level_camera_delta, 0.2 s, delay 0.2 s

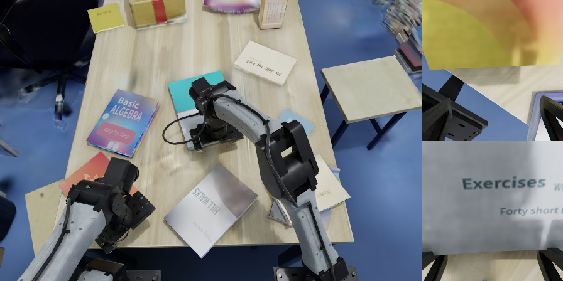R 8 826 428, -2 100 0, 96 2 29, 98. L -212 777 168, 1 100 1, 70 -1 72, 98. Camera 842, -1 88 47, 100 1 0

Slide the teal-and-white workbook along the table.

R504501512501497499500 L500500500
